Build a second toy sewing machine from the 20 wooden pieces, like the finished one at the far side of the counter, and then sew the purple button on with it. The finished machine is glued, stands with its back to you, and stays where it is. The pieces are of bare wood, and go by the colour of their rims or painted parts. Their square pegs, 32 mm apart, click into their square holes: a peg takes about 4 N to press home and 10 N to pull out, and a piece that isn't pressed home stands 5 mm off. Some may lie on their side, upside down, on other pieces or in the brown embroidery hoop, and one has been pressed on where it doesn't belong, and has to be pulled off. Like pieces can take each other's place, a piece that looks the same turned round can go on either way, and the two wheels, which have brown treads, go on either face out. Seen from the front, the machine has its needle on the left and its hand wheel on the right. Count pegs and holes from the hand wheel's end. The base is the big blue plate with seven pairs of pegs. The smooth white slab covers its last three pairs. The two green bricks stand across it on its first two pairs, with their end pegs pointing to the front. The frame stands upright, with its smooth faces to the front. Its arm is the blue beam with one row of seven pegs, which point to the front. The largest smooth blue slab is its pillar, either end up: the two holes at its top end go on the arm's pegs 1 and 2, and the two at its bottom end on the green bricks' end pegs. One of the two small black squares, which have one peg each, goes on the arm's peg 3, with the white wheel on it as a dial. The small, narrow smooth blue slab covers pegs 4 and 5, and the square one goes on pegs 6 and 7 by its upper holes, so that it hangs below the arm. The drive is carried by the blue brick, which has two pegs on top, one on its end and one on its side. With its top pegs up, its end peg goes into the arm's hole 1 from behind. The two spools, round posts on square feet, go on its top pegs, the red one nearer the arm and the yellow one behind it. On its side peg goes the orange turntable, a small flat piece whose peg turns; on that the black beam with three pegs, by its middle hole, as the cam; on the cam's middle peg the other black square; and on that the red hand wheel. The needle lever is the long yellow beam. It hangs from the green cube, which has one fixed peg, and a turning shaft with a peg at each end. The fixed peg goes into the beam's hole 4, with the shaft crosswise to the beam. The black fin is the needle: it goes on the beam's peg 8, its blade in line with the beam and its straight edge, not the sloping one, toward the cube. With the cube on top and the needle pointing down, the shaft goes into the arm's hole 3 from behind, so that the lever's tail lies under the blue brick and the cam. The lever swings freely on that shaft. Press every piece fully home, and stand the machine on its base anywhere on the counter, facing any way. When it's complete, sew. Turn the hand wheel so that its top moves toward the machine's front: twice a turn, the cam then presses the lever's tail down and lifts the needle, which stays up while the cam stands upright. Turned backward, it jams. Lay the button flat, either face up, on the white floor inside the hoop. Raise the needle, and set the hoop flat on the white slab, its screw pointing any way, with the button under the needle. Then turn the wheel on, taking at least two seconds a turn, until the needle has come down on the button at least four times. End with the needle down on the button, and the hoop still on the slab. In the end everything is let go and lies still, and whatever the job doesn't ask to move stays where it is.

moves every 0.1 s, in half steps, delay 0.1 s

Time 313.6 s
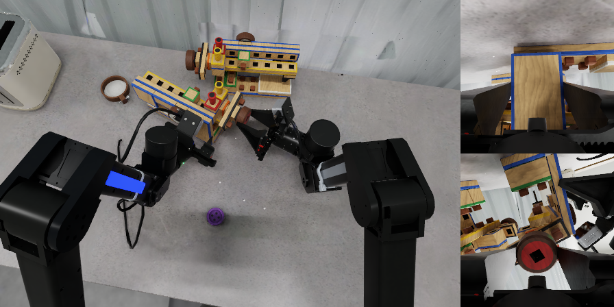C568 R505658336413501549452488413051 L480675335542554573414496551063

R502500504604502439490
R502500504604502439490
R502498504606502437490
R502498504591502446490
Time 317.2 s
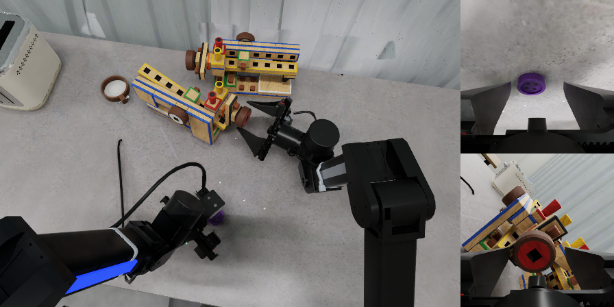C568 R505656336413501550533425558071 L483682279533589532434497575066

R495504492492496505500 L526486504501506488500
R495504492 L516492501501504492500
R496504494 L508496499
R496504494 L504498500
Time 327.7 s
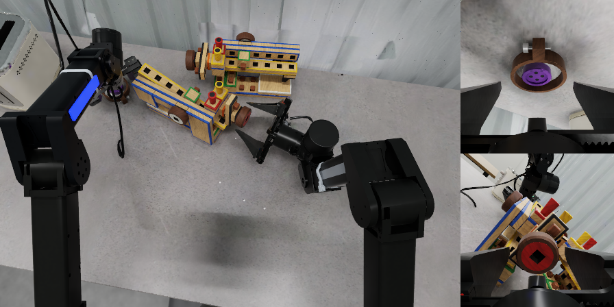C568 R505657336413501549535433565071 L416679373471587540420501440092

L494502496
L494502496
L494502496
L494502496
L496502496
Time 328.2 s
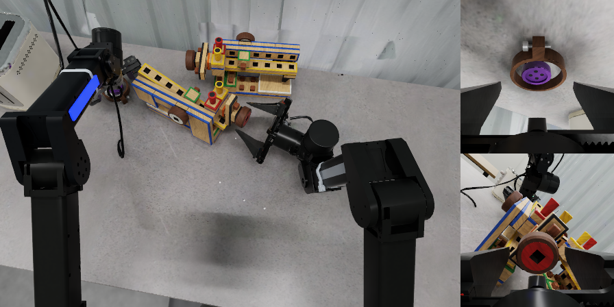C568 R505657336413501549535433565071 L416679373470587540420501440092

hold
hold
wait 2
L496510506
L493522511
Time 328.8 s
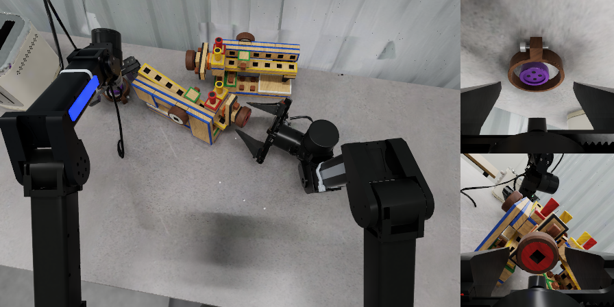C568 R505657336413501549535433565071 L415679373470587540420500440092

L489532513
L487534515
L491524515
L497516510
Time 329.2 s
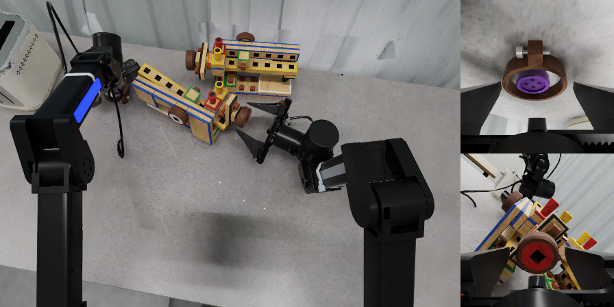C568 R505657336413501549535433565071 L413685375469587539421500439092

L500506506500500500460
L502500504500502500460
L502500502500502500460
L502500502500502500460
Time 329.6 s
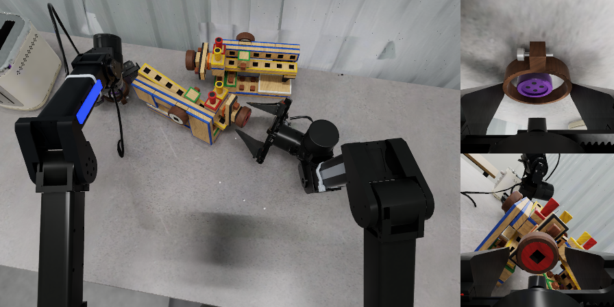C568 R505657336413501549535433565071 L412687376469587539421500438080

L502500502500502500460
hold
hold
hold
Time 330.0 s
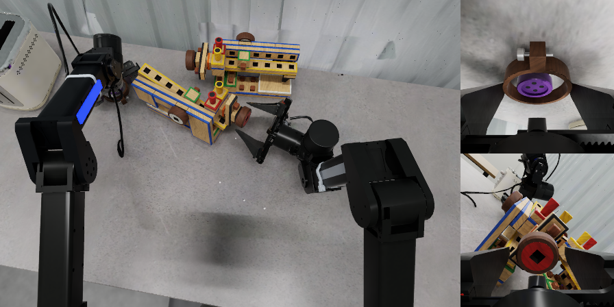C568 R505657336413501549535433565071 L412687376469587539421500439080

hold
L500488500
L500478500
L492466503500512500490
L484454507500522500490
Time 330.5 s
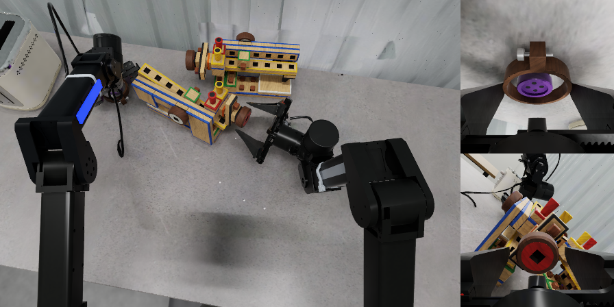C568 R505657336413501549535433565071 L412686376470587539420499440080

L475452510504540500490
L464462506504552500490
L470468498504560500490
L483468489504564500490
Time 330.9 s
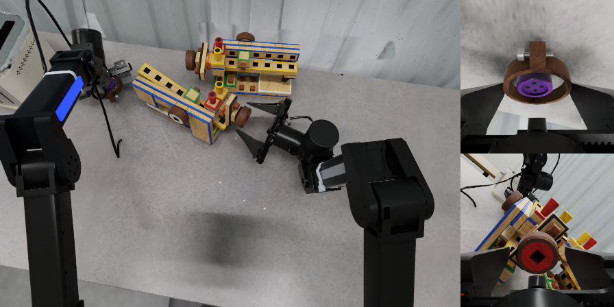C568 R505657336413501549535433565071 L408681375481588544408500461080

L504464472504568500490
L521462460506568500490
L535464450508560499490
L540468445508554499490
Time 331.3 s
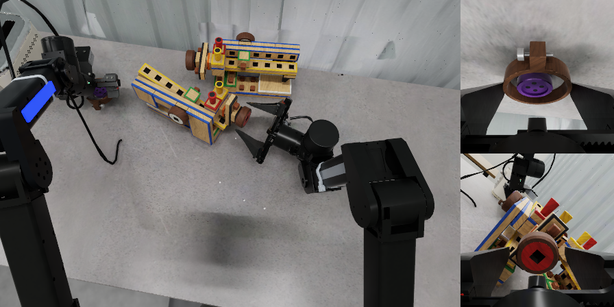C568 R505657336413501549535433565071 L407677367499588547400501498080

L548472443508544499490
L550474443508538499490
L552476444506530498490
L559478446506528498490
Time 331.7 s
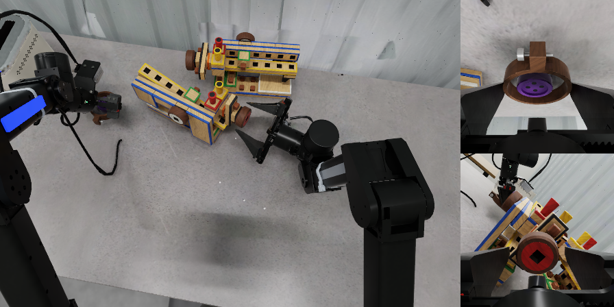C568 R505657336413501549535433565071 L414675354511588546403501523080

L560480444506524498490
L563480446508522497490
L563482448508520495490
L563484448506518496490
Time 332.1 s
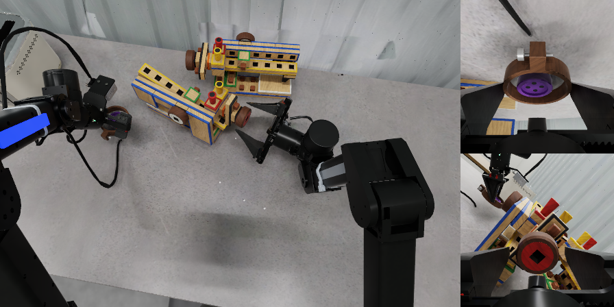C568 R505657336413501549535433565071 L424674342517588544407501536080

L565486448506516496490
L565486450506514498490
L567488451506512498490
L565490454506510498490
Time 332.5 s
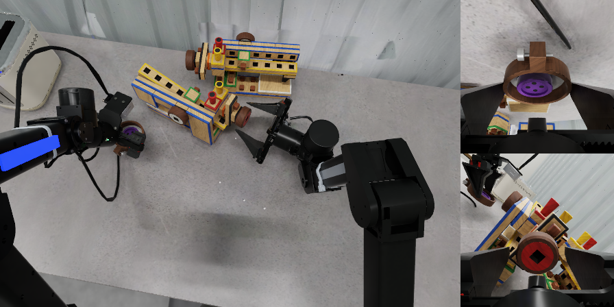C568 R505657336413501549535433565071 L435673330522588542411501545080

L565492454506508498490
L567494455504506498490
L569494459504506496490
L570496461504504496490
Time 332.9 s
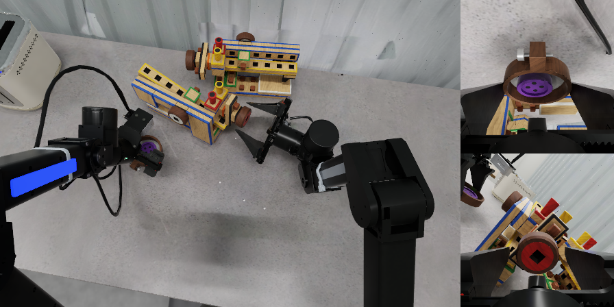C568 R505657336413501549535433565071 L448674320524588541414500551080

L572500465506504496490
L574504471506504498490
L577508483504504498490
L578512495504504496490
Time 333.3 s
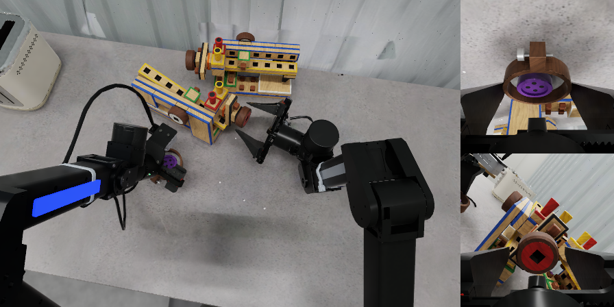C568 R505657336413501549535433565071 L461676313526588540416500554080

L567518512504504496490
L558518526
L540518533504502498490
L528520530
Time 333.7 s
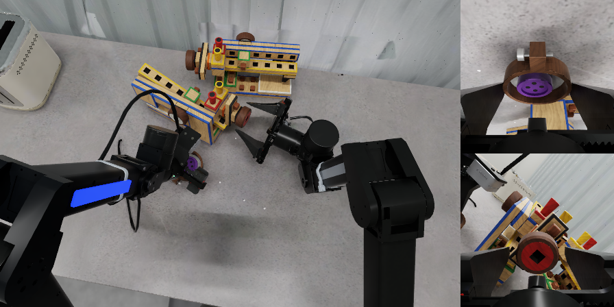C568 R505657336413501549535433565071 L473681315528587540418500557080

L513522519
L507522510
L504516504
L504510504
